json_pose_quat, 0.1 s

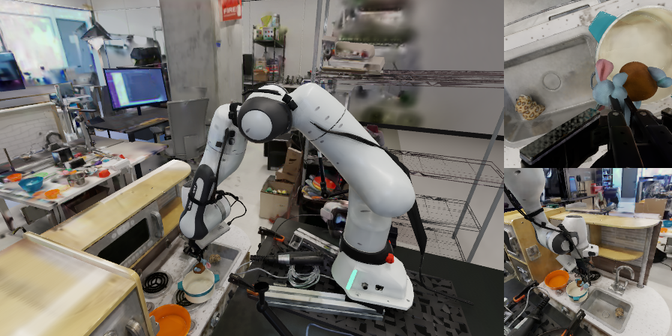R 559 43 143, 3 -1 -100, 24 97 -1, 9. Camera 40 661 894, 39 -82 -42, -90 -43 0
{"arm": {"position": [0.559, 0.043, 0.143], "rotation": [0.015, 0.119, 0.993, -0.005], "gripper": 0.009}}

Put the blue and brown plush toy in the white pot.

{"arm": {"position": [0.540, 0.060, 0.152], "rotation": [0.006, 0.150, 0.989, -0.002], "gripper": 0.000}}
